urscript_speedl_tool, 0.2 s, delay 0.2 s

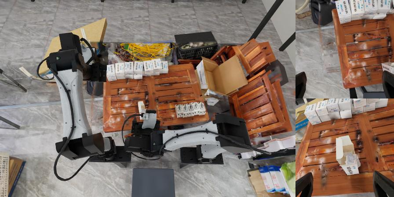R -23 746 280, -19 48 86, 97 21 9, 79. L -234 580 411, 0 90 44, 100 1 -2, 98. Camera 883, 0 89 46, 100 0 0

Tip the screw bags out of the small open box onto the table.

speedl(in_tool([-0.057, 0.005, 0.031, -0.01, 0.19, -0.19]), a=5) # right
rq_move(48) # right
speedl(in_tool([0.000, 0.000, 0.000, 0.00, 0.00, 0.00]), a=5) # left
rq_move(0) # left
